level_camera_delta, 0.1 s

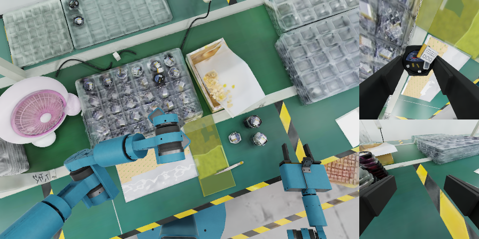R 429 796 30, 2 38 93, 100 2 -2, 72. L -29 764 75, 0 100 -1, 69 -1 -73, 44. Camera 873, 0 99 17, 100 0 0

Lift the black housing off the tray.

R500500500 L516499482501509500489
